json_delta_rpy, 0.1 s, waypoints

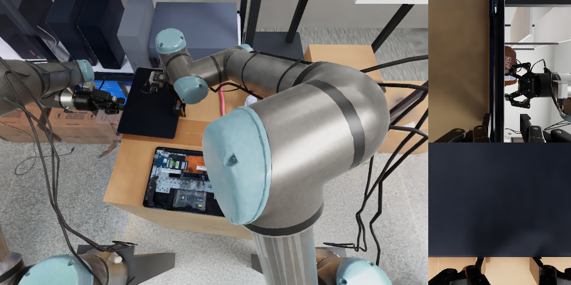R 551 106 14, 0 -1 -100, 99 -11 0, 60. L 555 328 23, -11 -99 1, 0 1 100, 41. Camera 73 -8 769, 41 0 -91, 1 -100 0

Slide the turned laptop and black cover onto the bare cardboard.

{"right": {"position": {"x": 0.1, "y": -10.0, "z": 20.0}, "rotation": {"roll": 0.1, "pitch": 0.0, "yaw": 0.4}}, "left": {"position": {"x": 4.9, "y": 10.0, "z": 0.0}, "rotation": {"roll": 0.3, "pitch": 0.2, "yaw": -0.3}, "grip": 0.46}}
